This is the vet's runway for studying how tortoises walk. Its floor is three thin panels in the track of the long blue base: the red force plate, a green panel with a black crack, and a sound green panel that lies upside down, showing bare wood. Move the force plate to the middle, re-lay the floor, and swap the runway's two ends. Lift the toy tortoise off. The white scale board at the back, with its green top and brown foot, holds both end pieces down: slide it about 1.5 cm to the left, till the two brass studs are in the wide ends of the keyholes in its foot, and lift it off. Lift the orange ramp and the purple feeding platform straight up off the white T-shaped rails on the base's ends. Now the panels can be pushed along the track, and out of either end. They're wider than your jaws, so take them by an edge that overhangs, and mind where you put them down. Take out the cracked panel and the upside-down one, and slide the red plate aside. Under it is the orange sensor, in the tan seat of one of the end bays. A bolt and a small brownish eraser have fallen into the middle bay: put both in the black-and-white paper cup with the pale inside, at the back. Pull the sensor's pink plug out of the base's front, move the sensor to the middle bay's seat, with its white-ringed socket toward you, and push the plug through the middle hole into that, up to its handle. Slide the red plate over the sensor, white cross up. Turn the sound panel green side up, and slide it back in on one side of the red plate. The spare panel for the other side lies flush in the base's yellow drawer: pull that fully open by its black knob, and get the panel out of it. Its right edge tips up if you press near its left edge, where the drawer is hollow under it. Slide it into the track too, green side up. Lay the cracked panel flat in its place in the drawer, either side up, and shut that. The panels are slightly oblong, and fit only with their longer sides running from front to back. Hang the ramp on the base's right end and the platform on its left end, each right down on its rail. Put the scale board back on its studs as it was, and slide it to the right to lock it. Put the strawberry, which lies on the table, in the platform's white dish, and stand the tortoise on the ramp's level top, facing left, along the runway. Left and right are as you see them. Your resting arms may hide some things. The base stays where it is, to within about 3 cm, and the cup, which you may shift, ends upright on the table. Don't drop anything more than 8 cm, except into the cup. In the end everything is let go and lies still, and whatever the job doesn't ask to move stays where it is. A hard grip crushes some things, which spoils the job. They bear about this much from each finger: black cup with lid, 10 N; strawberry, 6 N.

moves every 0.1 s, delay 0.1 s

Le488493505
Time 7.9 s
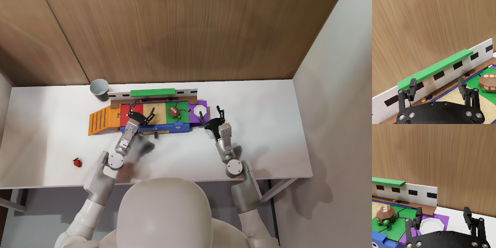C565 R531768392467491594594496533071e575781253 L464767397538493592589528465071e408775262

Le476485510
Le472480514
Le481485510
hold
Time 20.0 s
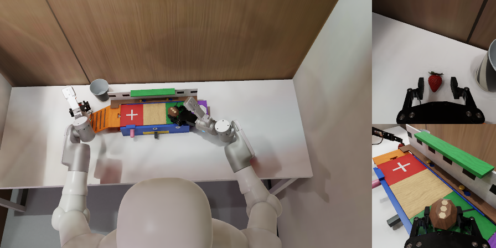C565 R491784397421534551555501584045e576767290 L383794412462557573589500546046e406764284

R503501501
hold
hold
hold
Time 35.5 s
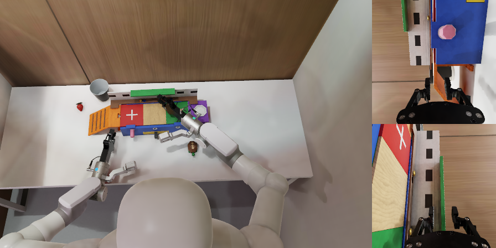C565 R478769405425500566500400500031e579752303 L428788376517500599501600499024e375747255

hold
R497500502
R494500505
R488499510
R485499514
R484498514
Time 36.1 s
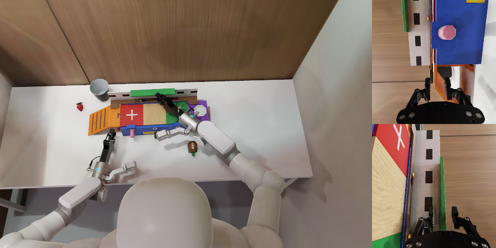C565 R475769408425500566500400501031e576751305 L428788376517500599501600500024e375747255

R486499513
R491500508
R494500505
R498500502501500499470
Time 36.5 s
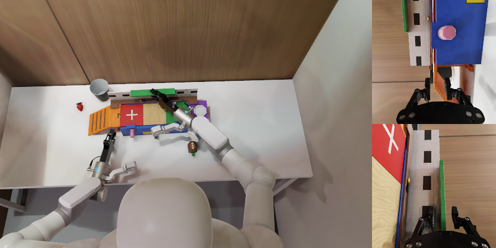C565 R470769413425500566500400501031e569750308 L428788376517500598500600500024e375747255

R499499500501500499470
R500500500500500500482
R501501500500500500495
R501500500500500500495
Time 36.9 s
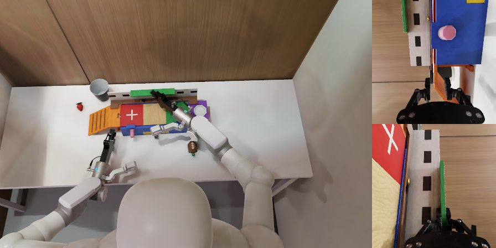C565 R470769413425500566500400500007e568750308 L428788376517500598501600500024e375747255

R501500500500500500495
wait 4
R499500500
R498500500
R495500500
R492500500
R493500500
R494500500
R493499500
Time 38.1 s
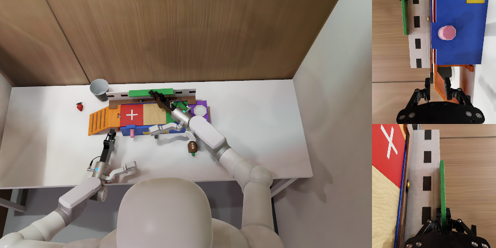C565 R468769413425500566500400500007e567750308 L428788376517500598501600500024e375747255

R493499499
R495499500
R498499500
hold
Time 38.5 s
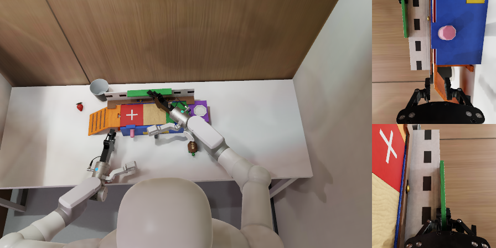C565 R466769413425500566500400500007e566750309 L428788376517500598501600500024e375747255

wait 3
R498499500
R498497501
R498496501
R499494501
R499493501
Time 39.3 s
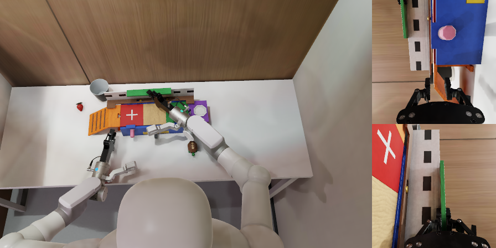C565 R466768413425501566499400500007e565750309 L428788376517500598501600500024e375747255

R499491501
R500490501
R500492501
R502495502
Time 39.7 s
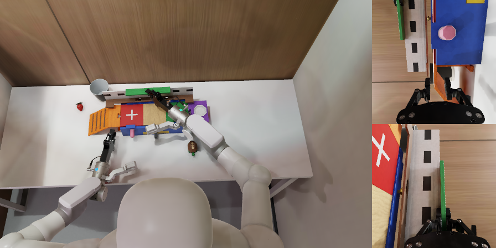C565 R465765413424501566499400500007e566749309 L428788376517500598501600500024e375747255

R502497501
R502497501
R501498501
R501498502
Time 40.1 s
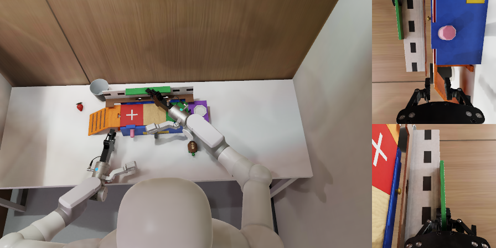C565 R465765413424501566499400500007e566749309 L428788376517500598501600500024e375747255

R501498502
R501499501
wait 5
R501496501
R501492501
R512490504500502500495
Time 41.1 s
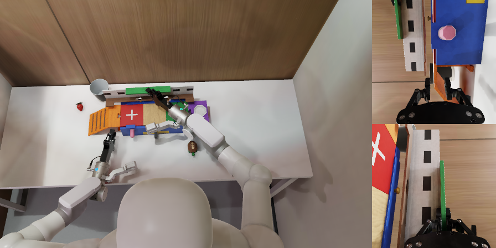C565 R465764413425501566499400500007e567749309 L428788376517500598501600500024e375747255

R522489508500503500494
R541499515500505500495
R552506518501507500494
R560513521500509500494
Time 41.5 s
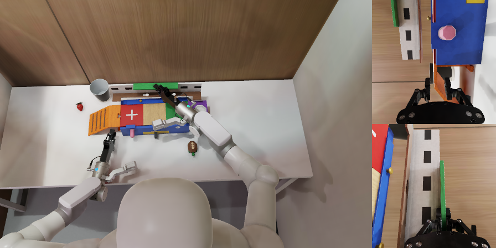C565 R477762417428500570500400500007e572748308 L428788376517500598501600500024e375747255

R560514520500509500495
R562514517500508500494
R564515513499508500495
R565515509499509500495
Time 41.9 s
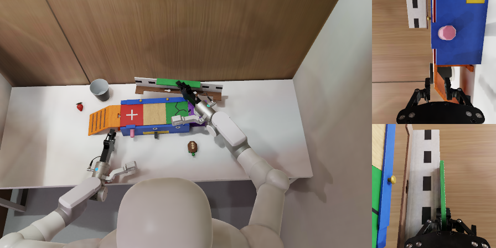C565 R501767424437500578500400500007e581749304 L428788376517500598501600500024e375747255

R565515505500509500494
R563514502500509500494
R563514502500509500494
R563514501500509500495
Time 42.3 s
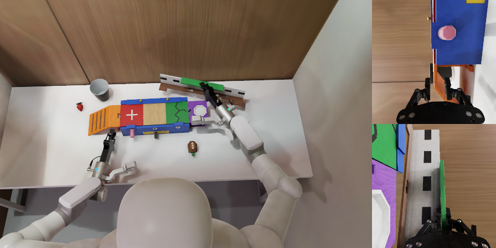C565 R527773426447500585500400500007e590749299 L428788376517500598501600500024e375747255

R564515501500509500495
R565515496500508500495
R564515491499508500494
R564515487499509500495
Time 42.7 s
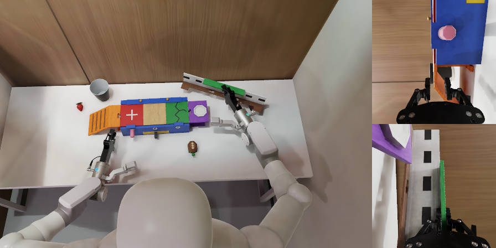C565 R552778426458500591501400500007e597750293 L428788376517500598501600500024e375747255

R562513485500509500494
R554515486500507499495
R547518488500506499494
R528519493500504500495
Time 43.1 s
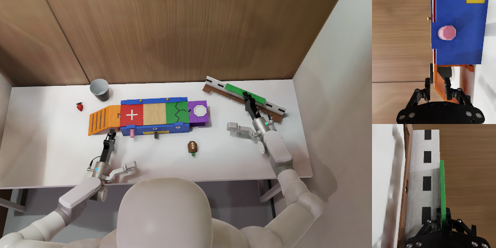C565 R575784420468500595500400500007e604749286 L428788376517500598501600500024e375747255

R514519497
R502512499
R499508499
R499503499500500500524
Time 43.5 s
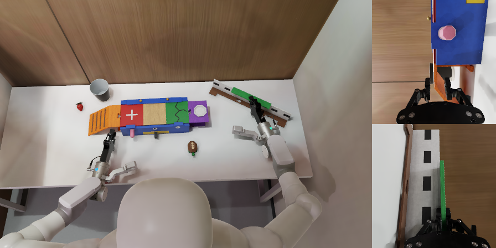C565 R581789419471500596501400500007e603751285 L428788376517500598501600500024e375747255

R498502499500500500524
R498501500500499500520
R498501500500499500505
hold
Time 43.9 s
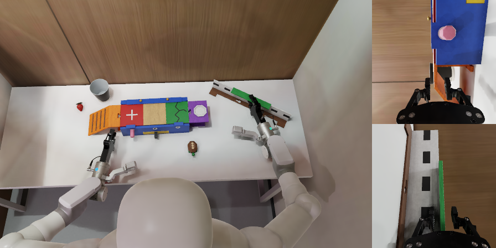C565 R581790419471500596501400500029e603751285 L428788376517500598501600500024e375747255

R499501500
hold
R499502500
R498501500
R498501500
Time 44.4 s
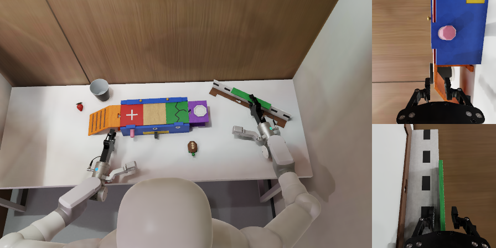C565 R581790419471500596501400500030e603751285 L428788376517500598501600500024e375747255

R498501500
R498501500
R498501500
R498501500
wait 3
R502500493
R504499487
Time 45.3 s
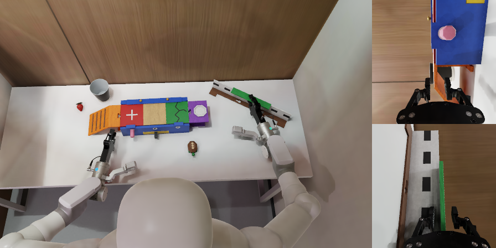C565 R581790419471500596501400500030e603751285 L428788376517500598501600500024e375747255

R504497472
R502495461
R483497456499500500494
R466498457499499500494
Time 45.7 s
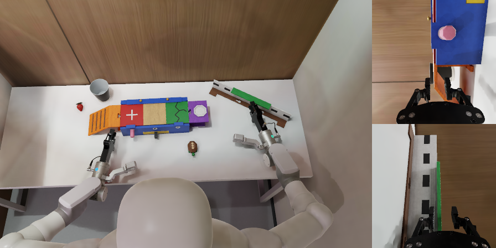C565 R581789407471500596500400500029e610748276 L428788376517500598501600500024e375747255

R447499463
R443499469
R436499470
R435500471
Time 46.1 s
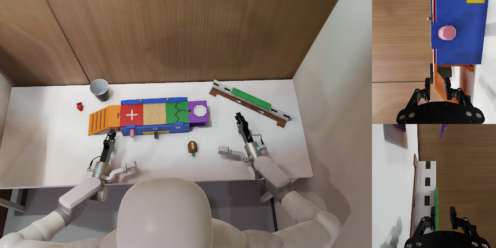C565 R561788394471500596499400500024e614748270 L428788376517500598501600500024e375747255

R435500473
R435500474
R435499480
R436500486500498501500
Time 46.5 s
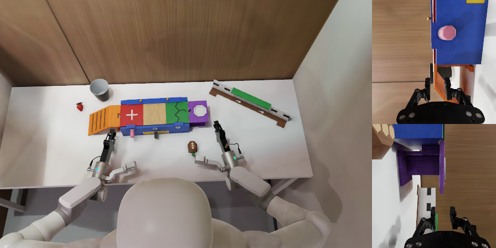C565 R536788384471501596499400500024e609754271 L428788376517500598501600500024e375747255

R452498493
R468499497
R487499499
R496500500
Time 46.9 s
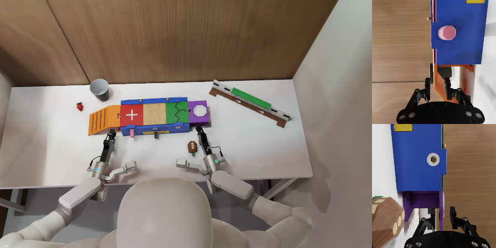C565 R519787381469500595500400500024e601760275 L428788376517500598501600500024e375747255

hold
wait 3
R499501504 L500500505
R498501509 L501500509
R494500517 L502498519
